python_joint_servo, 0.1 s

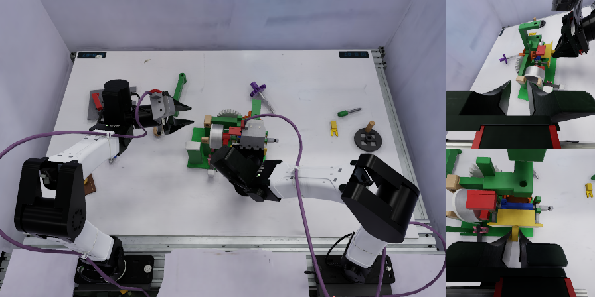R joints 59 96 53 -8 53 45, 298 -47 97, 86 -9 -49, -10 -100 0, 12. L joints -8 89 50 16 65 41, 371 114 193, 27 -95 -17, -92 -20 -32, 34. Camera -155 3 955, 48 2 -88, 0 -100 -2
right.servo_j([1.028, 1.682, 0.926, -0.146, 0.921, 0.782])
right.gripper.move(0.012)
left.servo_j([-0.133, 1.561, 0.871, 0.281, 1.129, 0.723])
left.gripper.move(0.034)

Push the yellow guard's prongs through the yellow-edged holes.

right.servo_j([1.020, 1.684, 0.926, -0.135, 0.918, 0.770])
right.gripper.move(0.000)
left.gripper.move(0.035)
